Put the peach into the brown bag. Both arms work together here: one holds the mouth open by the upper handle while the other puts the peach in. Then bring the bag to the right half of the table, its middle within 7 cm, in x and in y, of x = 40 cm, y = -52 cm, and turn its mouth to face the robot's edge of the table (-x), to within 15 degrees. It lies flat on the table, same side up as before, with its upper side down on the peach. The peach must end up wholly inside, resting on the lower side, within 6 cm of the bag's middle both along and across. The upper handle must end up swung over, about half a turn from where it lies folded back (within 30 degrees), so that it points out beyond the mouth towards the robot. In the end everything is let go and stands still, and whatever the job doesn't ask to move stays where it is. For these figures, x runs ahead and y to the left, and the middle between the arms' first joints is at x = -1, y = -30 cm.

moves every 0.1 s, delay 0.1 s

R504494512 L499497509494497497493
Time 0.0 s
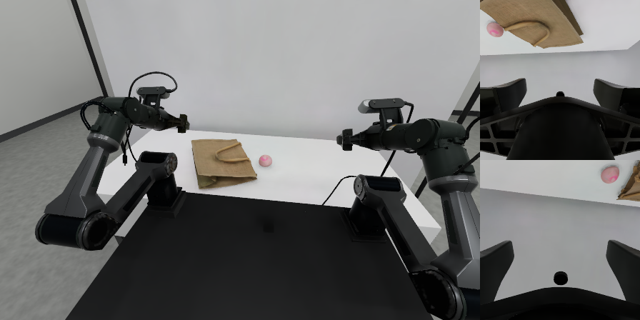C532 R582568385498551586400503496100 L446567410518551584402499521099

R509488525500502499500 L497494517488494495493
R513481545500503498500 L498492527485491493490
R516477560502503496500 L499490533485490493493
R514478569503501495500 L502493539485489494490
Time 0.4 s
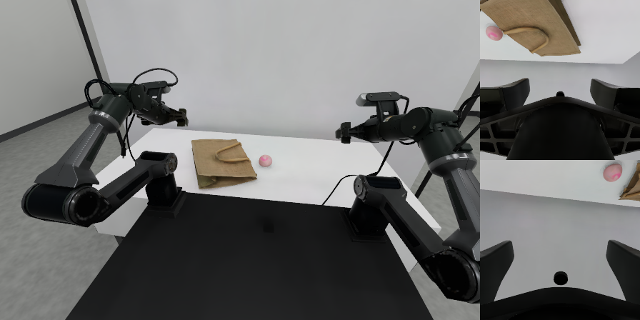C532 R584565396499554584400503497100 L445566416515564576401508513087

R511482573504500493500 L505496542485489495492
R504490574504498493500 L509501547485488496489
R499496574504497493500 L512506550485487497493
R492504572504495494500 L516513553486487498490
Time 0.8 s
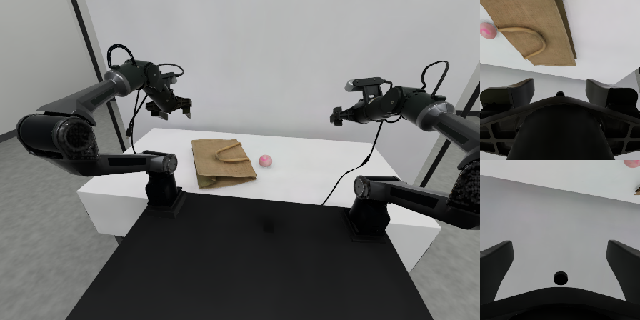C532 R586563417501554584400509496100 L447566428509576564401512500074

R486510571505493494500 L520519553487488499492
R480518567505491495500 L523525551488489500489
R475522563505489496500 L525529548489490501493
R469528557504488497500 L526535544491490502490
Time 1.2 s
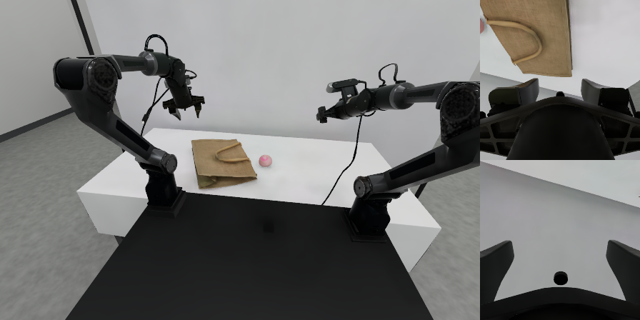C532 R582570439498554584402515488100 L453573445501587550402510484061

R466534553504487498500 L527537540492491503492
R462537546504487500500 L528541536493492503489
R460540540504486501500 L528544533493493503493
R457544532503486502500 L527547528494493504494
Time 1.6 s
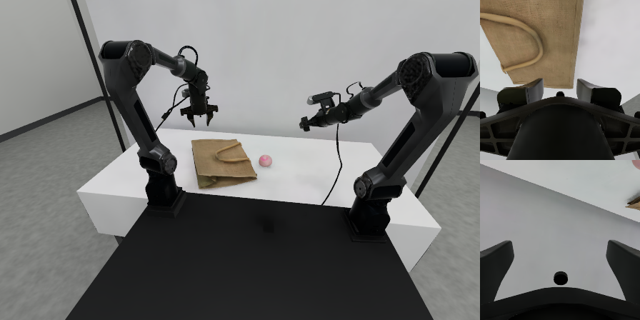C532 R572585455488554583404516475100 L462587458492592539404502474047

R456546526503486503500 L527549524495494504500
R455549518502485505500 L525548519496494504500
R455550513502485506500 L523547516497495503500
R457548505501486507500 L520542512497496503500
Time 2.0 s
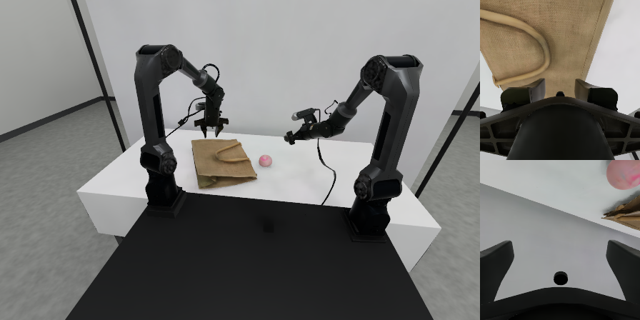C532 R558603461474554580409513461100 L470604465484594531406495467043

R460545500501487508500 L517538509498497502500
R465539496501489508500 L514530506498497502500
R469534494500491508500 L512525505
R475527494500492506500 L509518504500499501500
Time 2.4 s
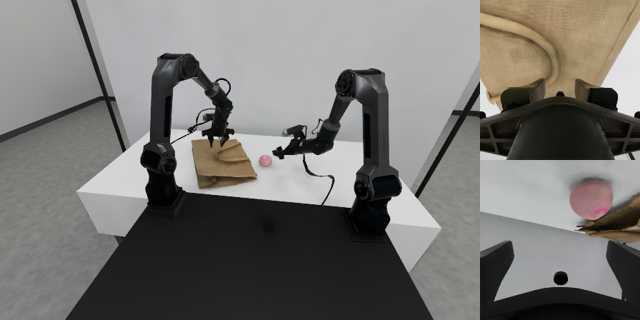C532 R546621460458553574415505448100 L475617468479594526408490463043

R479522494501493506500 L507513503500499501500
R484514496501495505500 L505507502
R488509497501496504500 L504503502
R492503500501498503500 L503501501
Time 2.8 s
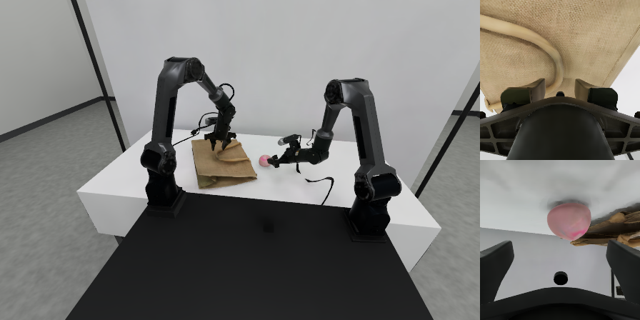C532 R542628458453552571417501444100 L476620468478594525408489463043

R494500501 L503500501
R495498501 L503500501
R496498501 L503500501
R497498501 L503501501
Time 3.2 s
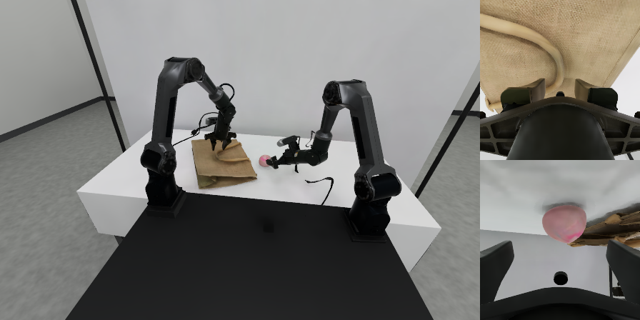C532 R540629457452552570418500443100 L476620469478594526408489463043

R498498502 L503501500
R498499502 L503501500
R498498502 L502501500
R498498502 L502501500
R498499502 L502501500
R498498502 L502501500
R498498502 L502501500
R498498502
R498498502
R498498502
R498499501
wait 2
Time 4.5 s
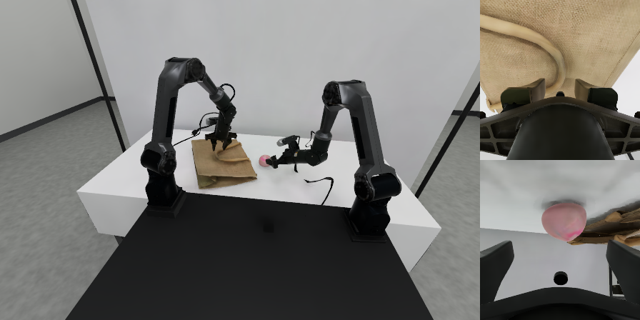C532 R540628458451551571418500443100 L476620468478594526408489463043

hold
hold
R491510508 L496510502
R483518515 L493519503
R482520516 L491522503
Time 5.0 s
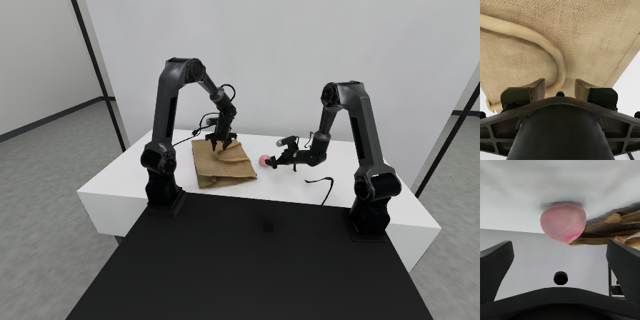C532 R537631460450550570419500442100 L476622469478594527408489463043

R485518515 L490521501
R489516514 L491518500
R491514512 L493516499
R494512509 L494513499
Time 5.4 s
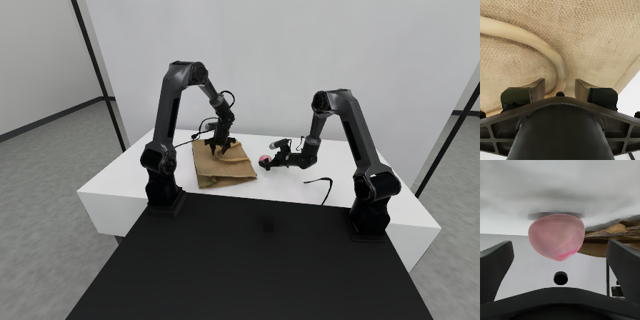C532 R532635465449549571419500442100 L475628470479594527408489463043

R496511508 L494510498
R498510507 L494508498
R498509506 L494508498
R498508506 L494508498
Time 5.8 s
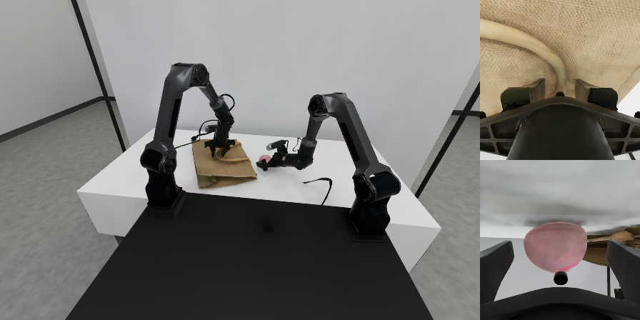C532 R530638467449549571419500442100 L474630471479594527408490463043

R498508506 L495508498
R498508506 L495508498
R499506504 L495506498
R500505501499501498494 L495504498499499500494
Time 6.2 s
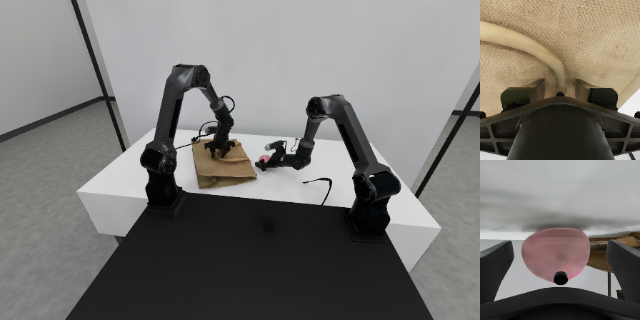C532 R529639469449549571419500442100 L474632471479594527408490463043

R501504500499501499494 L495502498499499500494
R502503500499501499488 L495502497499499500488
R502503500499501499488 L495502497499499501488
R502502501499501499488 L496502497499499501488
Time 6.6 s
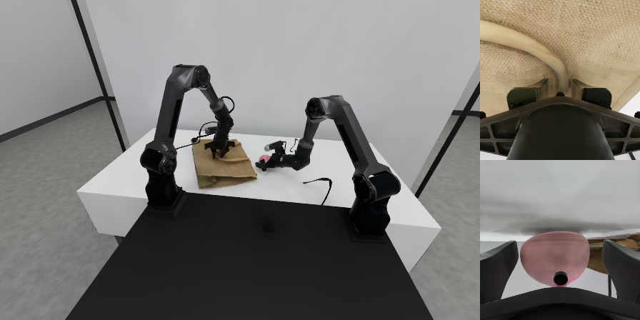C532 R528640469449549571419500442087 L474633471479594527408490463030

R502501501499501499488 L496502497499499501488
R502502500499501499488 L496502497499499501488
R502502500499501499488 L496502497499499500490
R502502500499501499488 L496501497499499500492
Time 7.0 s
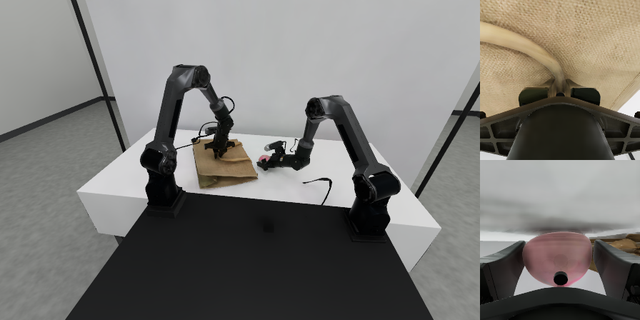C532 R528640469449549571419500442069 L474633471479594527408490463013

R502502500499501499488 L496501497499499501493
R502502500499501499488 L496501497499499501495
R502502500499501499488 L496501497499499500495
R502502500499501499488 L496501497499499500504
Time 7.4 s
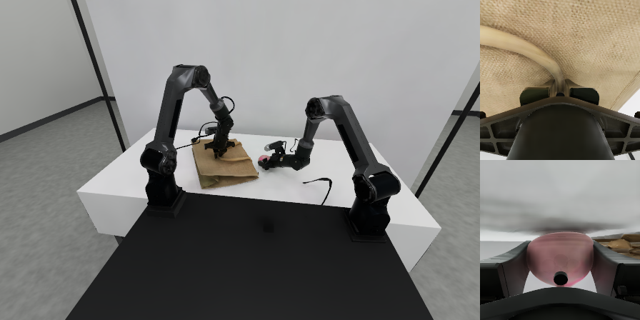C532 R529640469450549571418500442057 L474633471479594527408490463012

R501502500499500499494 L496501497
R501501500499500499494 L496501497
R501501500499500499494 L496501497
R501501500499500499504 L496501497
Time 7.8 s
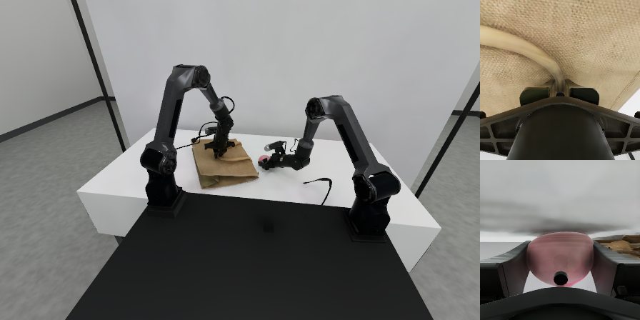C532 R529640469450550571418500443057 L474633471479594527408490463012

L497501497
L497501497
L498501498
L498501498
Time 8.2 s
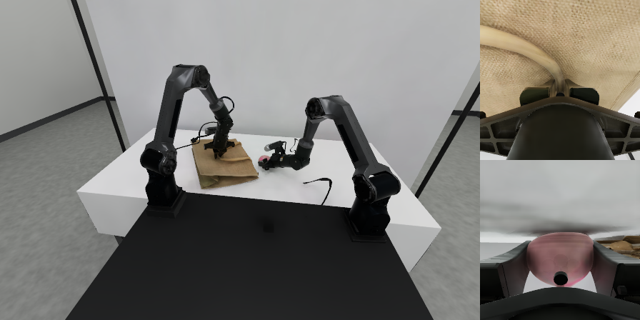C532 R529640469450550571418500443057 L474633471479594527408491463012

L498501498
L498501498
L498501498
L498501498
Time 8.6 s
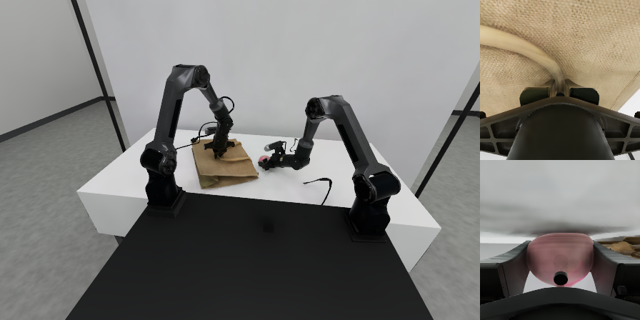C532 R529641469451551570418500443057 L474633471479594527408491463012

L498501498
L499501498
L499501498
hold
L499501499
hold
L499501499
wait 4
R497489496 L498491500500503501500
R494479493 L496482500500507501500
R486477483501496501500 L494476502500512501500
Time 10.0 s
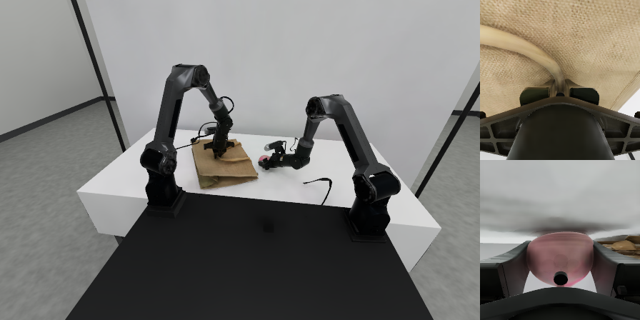C532 R529639469451552570418500442057 L473632470479594526407490464012

R479479476503492503500 L494471506501515500500
R474486469503488503500 L496472509501518499500
R471488466504486504500 L497474510502519499500
R476489474504488504500 L500480510502515498500
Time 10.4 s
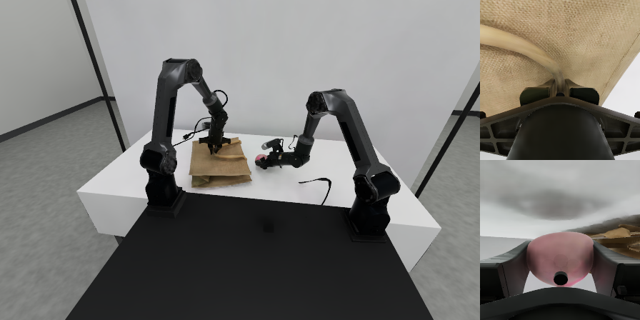C532 R523634461445551566423500436057 L469626470482595527403487478012

R476488474504488505500 L501480511503516498500
R475488473504487505500 L502479512503517497500
R478488476504489505500 L502481511504515497500
R484490484503493504500 L501480514504517498500
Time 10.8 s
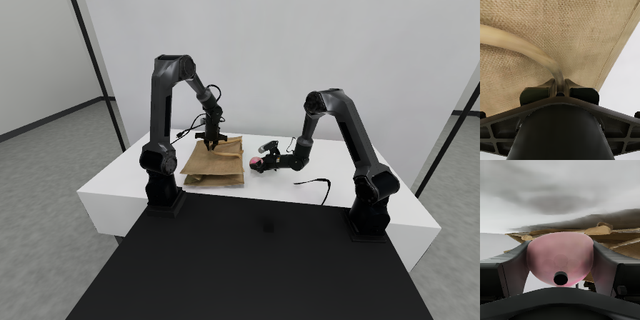C532 R516633452435548559433500426057 L466622471486595528401487494012

R492492493503497503500 L500478517504519498500
R496493498502498502500 L500477519503521498500
R498494499502499502500 L501477519504520497500
R498494499 L503478519505517497500
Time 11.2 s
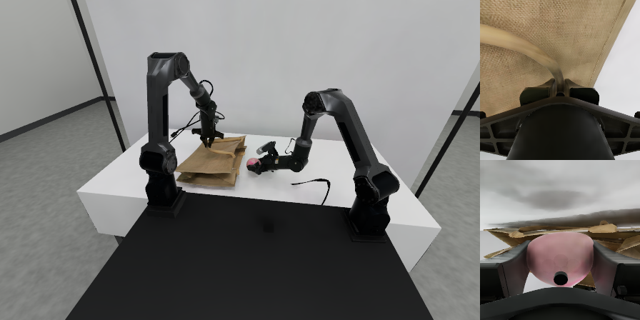C532 R513632449432547557436500423057 L463618472493596528402489513012

R498494499 L505482517505511498500
R498494499 L505483517505509498500
R498494500 L504482516505508498500
R498495500 L502482516505510498500
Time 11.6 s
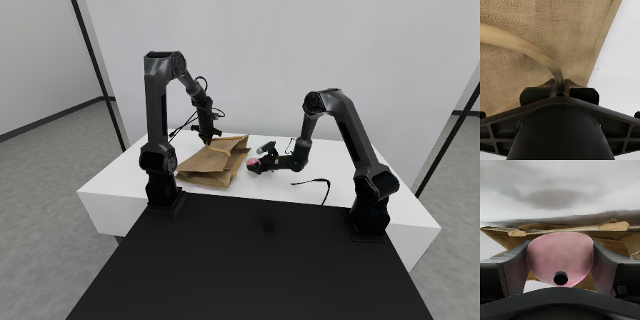C532 R513632449432546557436500423057 L462616474498596528404490525012

R499496500 L502482515505510498500
R499496500 L502481515505510499500
R499496500 L503483513505507499500
R499496500 L503485512504504499500
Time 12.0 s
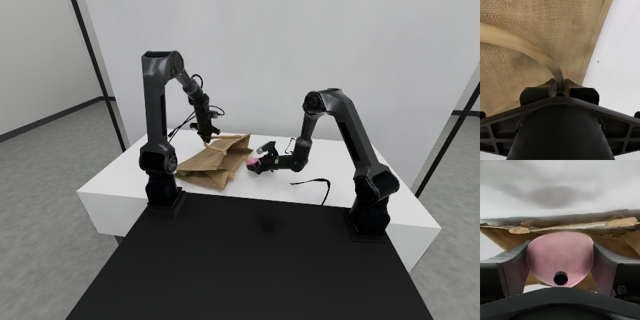C532 R513631449432546557436500423057 L461614476501596528407491535012

R499497500 L504487510504502499500
R499497499 L504488509504501499500
R499497499 L504488509504501499500
R499498499 L504488509504501499500
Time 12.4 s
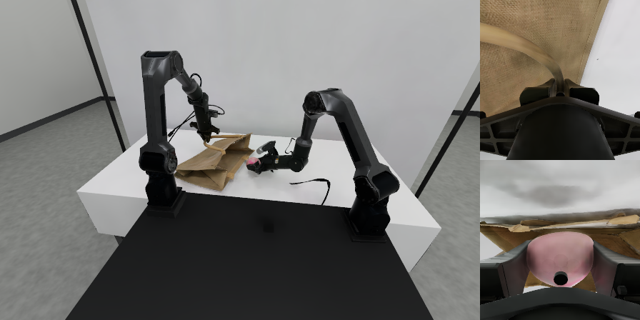C532 R513631449431545557436500423057 L461614477502596528407491536012

R499498500 L504488509504501499500
R499497500 L504488509504501499500
R499498500 L504488509504501499500
R499498500 L504490508504500499500
R500498500 L503492507503500499500
